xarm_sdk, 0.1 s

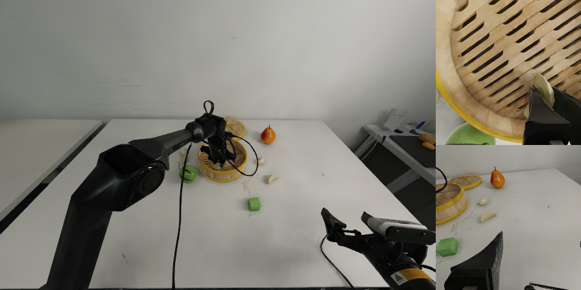R 171 -313 138, 92 -7 -38, -9 -99 -5, 100. L 419 13 57, 12 -10 -99, -43 -90 4, 19. Camera 19 32 529, 74 -2 -68, -1 -100 2
right.set_servo_cartesian([171.3, -312.6, 137.6, -172.8, -67.4, -12.1])
right.set_gripper_position(850)
left.set_servo_cartesian([419.0, 13.3, 56.5, 177.7, -8.9, -24.9])
left.set_gripper_position(164)

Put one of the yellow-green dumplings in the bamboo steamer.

left.set_servo_cartesian([421.2, 20.0, 52.5, 178.6, -8.5, -24.8])
left.set_gripper_position(3)
